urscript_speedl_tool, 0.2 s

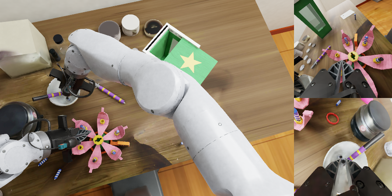R -254 813 249, -43 86 -25, -88 -35 30, 7. L -167 788 110, 62 70 35, 12 35 -93, 0. Camera 870, 4 96 28, 100 -4 0

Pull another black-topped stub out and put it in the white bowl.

speedl(in_tool([-0.004, -0.002, 0.015, 0.00, 0.00, 0.00]), a=5) # right
rq_move(255) # right
speedl(in_tool([0.000, 0.000, 0.000, 0.00, 0.00, 0.00]), a=5) # left
rq_move(255) # left
